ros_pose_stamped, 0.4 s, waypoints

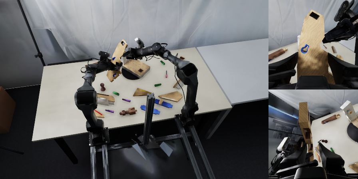R 390 39 315, 35 83 -42, 29 -53 -80, 37. L 374 117 282, 60 -69 -41, -68 -71 20, 85. Camera -560 166 1146, 62 -12 -78, -18 -98 0
right_pose: {position: {x: 0.3902, y: 0.0392, z: 0.3145}, orientation: {x: -0.843, y: -0.038, z: -0.231, w: 0.484}}
right_gripper: {position: 0.0368}
left_pose: {position: {x: 0.3745, y: 0.1168, z: 0.2822}, orientation: {x: 0.797, y: -0.261, z: 0.469, w: 0.277}}
left_gripper: {position: 0.0848}

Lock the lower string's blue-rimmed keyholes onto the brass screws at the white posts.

right_pose: {position: {x: 0.3847, y: 0.0440, z: 0.3153}, orientation: {x: -0.845, y: -0.041, z: -0.231, w: 0.481}}
right_gripper: {position: 0.0358}
left_pose: {position: {x: 0.3730, y: 0.1124, z: 0.2827}, orientation: {x: 0.793, y: -0.274, z: 0.466, w: 0.281}}
left_gripper: {position: 0.0718}
